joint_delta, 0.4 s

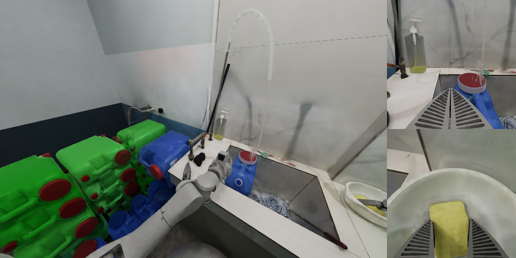R joints -41 -65 28 -26 3 -31 55, 340 -868 23, 51 -19 -84, -36 -93 0, 67. L joints 44 13 49 -117 -22 37 23, 548 -194 143, 78 -54 -31, -57 -82 0, 0. Base. Camera 49 24 637, 87 0 -50, 0 -100 0

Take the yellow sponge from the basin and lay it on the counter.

R463481454487598497480483 B500500500
